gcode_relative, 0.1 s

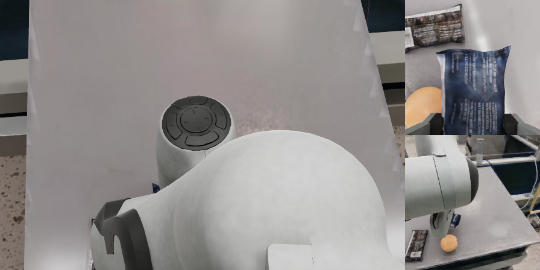R 405 65 81, -3 2 -100, 99 -13 -3, 49. Camera 156 31 908, 41 4 -91, 9 -100 0

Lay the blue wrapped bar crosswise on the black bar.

G91 G1 X-0.6 Y1.5 Z0.1 A0.0 B0.2 C0.5 S44.5
